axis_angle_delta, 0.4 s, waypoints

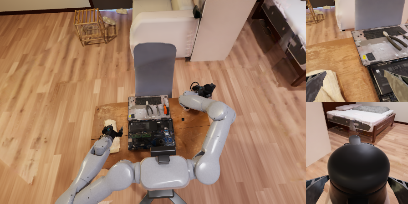R 579 -391 243, 48 -77 -43, -85 -53 0, 80. L 358 309 165, 80 -19 -57, -23 -97 0, 83. Camera -90 40 1285, 50 -1 -87, -6 -100 -2

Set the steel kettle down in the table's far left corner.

right position: -2.2 0.9 4.9; rotation: 0.00 0.02 1.00 14.6; gripper: 4.0
left position: 0.0 0.0 0.0; rotation: -0.21 -0.69 0.69 0.1
